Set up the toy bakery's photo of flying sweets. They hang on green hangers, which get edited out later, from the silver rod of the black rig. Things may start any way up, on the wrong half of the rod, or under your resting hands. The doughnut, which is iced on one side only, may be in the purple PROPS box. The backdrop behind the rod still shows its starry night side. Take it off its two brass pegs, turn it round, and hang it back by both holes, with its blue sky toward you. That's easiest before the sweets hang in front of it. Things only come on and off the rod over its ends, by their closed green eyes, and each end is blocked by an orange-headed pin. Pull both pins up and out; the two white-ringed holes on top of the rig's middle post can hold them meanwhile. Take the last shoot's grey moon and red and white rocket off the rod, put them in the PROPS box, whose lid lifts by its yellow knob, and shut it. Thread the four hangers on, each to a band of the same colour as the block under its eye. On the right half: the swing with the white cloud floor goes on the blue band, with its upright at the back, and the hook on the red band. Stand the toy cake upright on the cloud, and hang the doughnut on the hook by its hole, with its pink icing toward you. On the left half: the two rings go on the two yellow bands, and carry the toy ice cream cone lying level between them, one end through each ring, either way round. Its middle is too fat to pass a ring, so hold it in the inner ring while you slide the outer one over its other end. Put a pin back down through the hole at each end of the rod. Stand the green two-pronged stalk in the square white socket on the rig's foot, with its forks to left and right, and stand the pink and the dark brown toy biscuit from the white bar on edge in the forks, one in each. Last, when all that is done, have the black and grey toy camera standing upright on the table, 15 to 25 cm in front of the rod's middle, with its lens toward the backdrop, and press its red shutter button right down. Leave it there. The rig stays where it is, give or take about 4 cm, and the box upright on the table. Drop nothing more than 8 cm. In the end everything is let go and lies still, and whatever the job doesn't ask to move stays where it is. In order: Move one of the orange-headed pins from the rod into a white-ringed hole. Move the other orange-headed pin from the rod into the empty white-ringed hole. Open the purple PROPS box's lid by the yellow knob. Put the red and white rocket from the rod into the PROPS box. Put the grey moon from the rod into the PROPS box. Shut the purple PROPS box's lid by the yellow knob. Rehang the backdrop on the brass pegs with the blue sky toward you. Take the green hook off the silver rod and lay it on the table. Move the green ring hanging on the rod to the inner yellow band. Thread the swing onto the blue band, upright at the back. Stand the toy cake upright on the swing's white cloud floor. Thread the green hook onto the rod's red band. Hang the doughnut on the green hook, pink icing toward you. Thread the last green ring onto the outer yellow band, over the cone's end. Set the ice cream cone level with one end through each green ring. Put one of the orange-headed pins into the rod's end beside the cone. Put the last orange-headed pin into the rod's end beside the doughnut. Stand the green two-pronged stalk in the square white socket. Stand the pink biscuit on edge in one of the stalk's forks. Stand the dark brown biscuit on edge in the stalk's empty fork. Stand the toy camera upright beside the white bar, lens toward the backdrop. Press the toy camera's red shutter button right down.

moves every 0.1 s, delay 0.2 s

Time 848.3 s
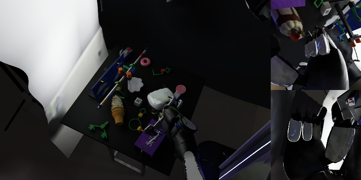C558 R534653461467587464575501434017 L532697341545586524451501587075

L499507500
L500506500
L499507500
L500509500
L500509500
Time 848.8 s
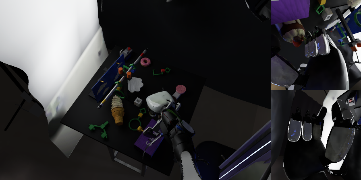C558 R534653461467587464575501434017 L531701341544586524451501587075

L500507500
L500504500500500500460
L499501500500500501460
L499500500500500501460
L500500501500500500460
